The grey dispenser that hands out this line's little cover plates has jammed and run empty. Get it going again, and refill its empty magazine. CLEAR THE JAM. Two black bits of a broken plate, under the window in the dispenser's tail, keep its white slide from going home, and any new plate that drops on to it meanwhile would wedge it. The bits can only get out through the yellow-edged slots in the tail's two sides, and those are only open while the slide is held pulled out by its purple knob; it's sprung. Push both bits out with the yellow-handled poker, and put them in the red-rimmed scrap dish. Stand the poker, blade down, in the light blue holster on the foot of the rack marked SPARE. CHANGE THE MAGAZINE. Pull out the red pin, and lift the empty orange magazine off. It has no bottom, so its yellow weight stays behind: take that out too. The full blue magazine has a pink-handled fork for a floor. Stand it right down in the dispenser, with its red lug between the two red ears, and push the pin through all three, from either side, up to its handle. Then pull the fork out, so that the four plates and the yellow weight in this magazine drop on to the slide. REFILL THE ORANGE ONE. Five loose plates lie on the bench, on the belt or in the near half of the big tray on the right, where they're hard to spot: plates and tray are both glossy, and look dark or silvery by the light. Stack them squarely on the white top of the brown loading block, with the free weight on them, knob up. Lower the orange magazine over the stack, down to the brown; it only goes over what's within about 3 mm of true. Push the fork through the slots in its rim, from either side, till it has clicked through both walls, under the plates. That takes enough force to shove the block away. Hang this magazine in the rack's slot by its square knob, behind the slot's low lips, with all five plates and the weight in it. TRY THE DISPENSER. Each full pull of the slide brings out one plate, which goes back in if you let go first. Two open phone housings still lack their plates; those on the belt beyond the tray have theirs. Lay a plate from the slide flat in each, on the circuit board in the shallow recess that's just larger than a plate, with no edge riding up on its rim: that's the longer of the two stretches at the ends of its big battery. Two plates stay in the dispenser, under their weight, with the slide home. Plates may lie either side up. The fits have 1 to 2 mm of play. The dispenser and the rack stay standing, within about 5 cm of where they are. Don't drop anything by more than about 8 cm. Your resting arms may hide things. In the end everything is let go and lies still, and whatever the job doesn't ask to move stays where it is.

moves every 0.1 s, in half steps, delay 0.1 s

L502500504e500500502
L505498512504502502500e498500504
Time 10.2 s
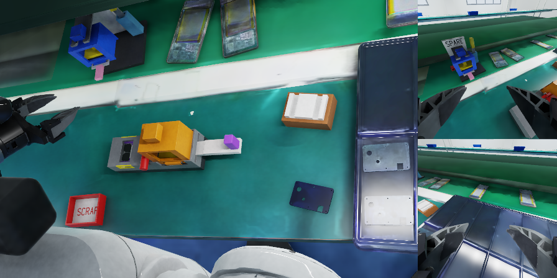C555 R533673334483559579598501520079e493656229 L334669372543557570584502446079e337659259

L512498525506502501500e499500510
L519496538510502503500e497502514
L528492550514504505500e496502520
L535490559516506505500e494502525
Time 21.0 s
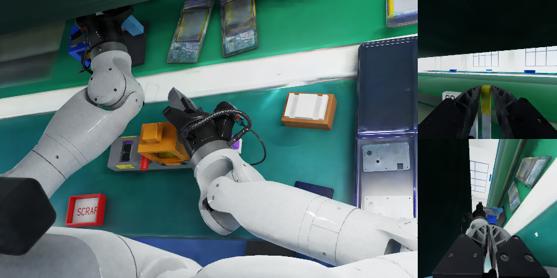C555 R395672365452503588513599504000e496657273 L351658435479483596598501522018e328644306

L498482500
L498482500
L498482500
L498482500
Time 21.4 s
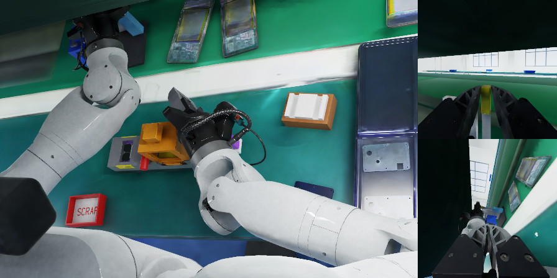C555 R395672365452503588513599504000e496657273 L351656435479483596598501522018e327643306

L498486500
L498486500
L498486502
L498486502
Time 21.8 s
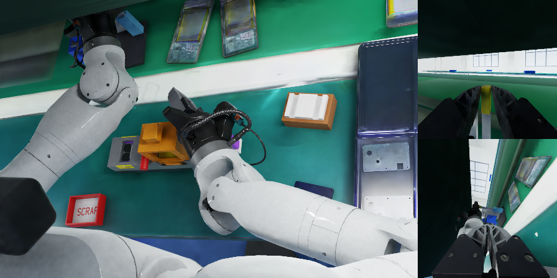C555 R395672365452503588513599504000e496657273 L351654435479483596598501522018e326643306

L498486500
L498488500
L498488500
L498488500
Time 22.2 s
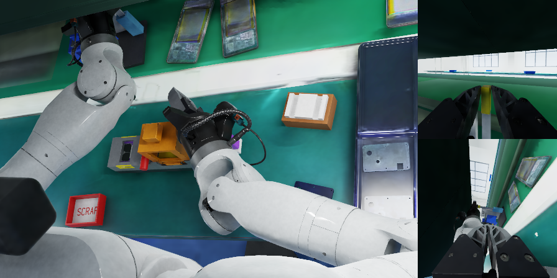C555 R395672365452503588513599504000e496657273 L351651435479483596598501522018e325642306

L498490500
L498490500
L496488500
L496486500
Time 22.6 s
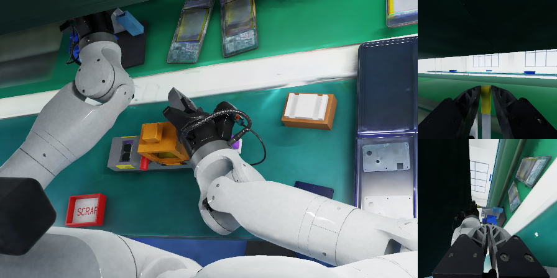C555 R395672365452503588513599504000e496657273 L351650435479483596598501522018e325642306

L498490500
L498494500
hold
hold
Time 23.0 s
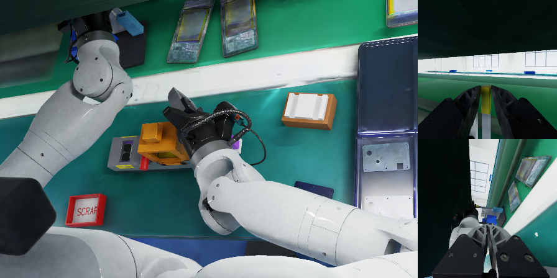C555 R395672365452503588513599504000e496657273 L351649435479483596598501522018e325641306

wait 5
L500500500498498498490e502502500
L500500498494496497490e504506496
L502502496489494493490e507512491
L497504490483492489490e509518487
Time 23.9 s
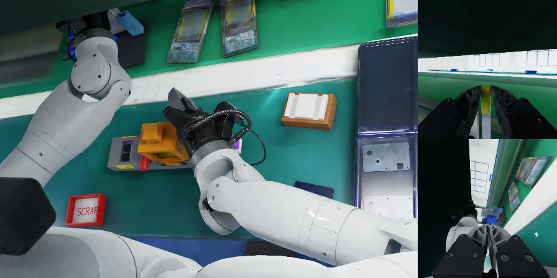C555 R395672365452503588513599504000e496657273 L350649435476488596597500525018e325643305

L495500486481490486490e511520483
L490496479479490486490e512524479
L488494473477490486490e514526475
L479492466475490486490e514526473
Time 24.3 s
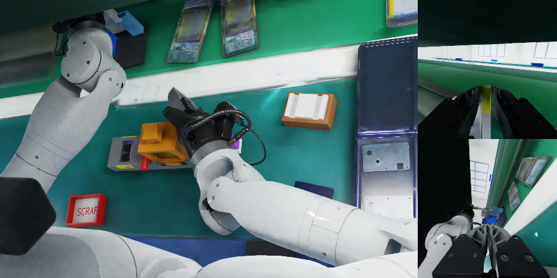C555 R395672365452503588513599504000e496657273 L349649432469503595595496531018e327646302

L474488460475492488490e513524471
L468484457479494492490e511524469
L464484455481494494490e511522469
L464488455482494496490e509518471
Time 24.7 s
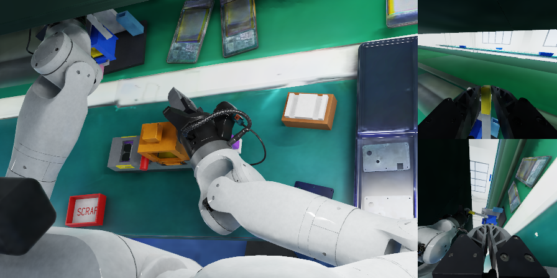C555 R395672365452503588513599504000e496657273 L344647424465522591593496536018e330651297

L468488459486496497490e508516475
L475490468490498499490e506512479
L482496479e505508486
L493500491e501504494
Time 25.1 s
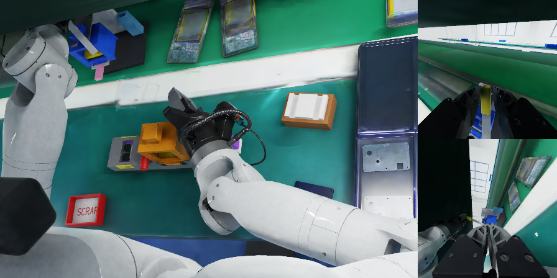C555 R395672365452503588513599504000e496657273 L338644417464531588592499539018e331653292

L500504496
hold
L500504498
hold
hold
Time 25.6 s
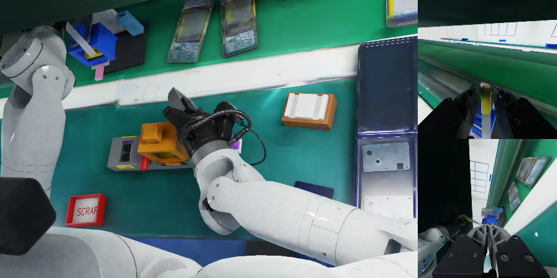C555 R395672365452503588513599504000e496657273 L337644416464531588592499539018e331653292

hold
L504500500e500500502
L516502501498506498490e492494505
L532504503494512499490e481486508
L544504502492518499490e471476511
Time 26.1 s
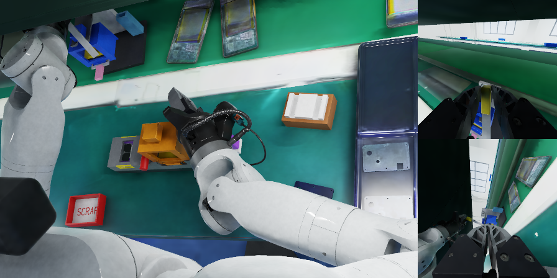C555 R395672365452503588513599504000e496657273 L339645416466533588593498536018e330652292

L556510499490522499490e463468513
L564518492486524501490e457460514
L567530482480526502490e453454514
L564540470476528502490e451446512
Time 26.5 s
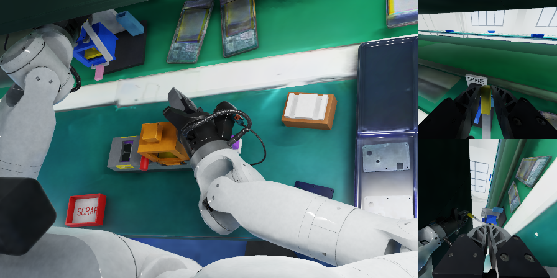C555 R395672365452503588513599504000e496657273 L351650414481543588598500521018e322646294

L554552457472526502490e449440509
L543564444466524503490e450434506
L530570429462522505490e452430504
L513574415458518506490e454426500
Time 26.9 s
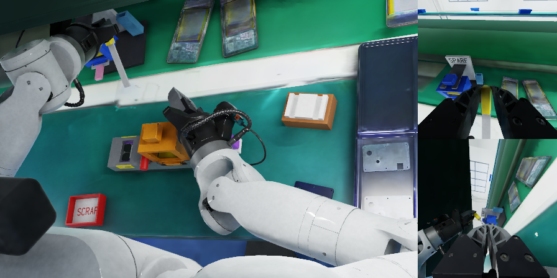C555 R395672365452503588513599504000e496657273 L362662404497562578600502503018e312633295

L498578404456514506490e457424496
L481574397457508508490e463424493
L470566390457504508490e467426489
L462556389458500506490e473430486
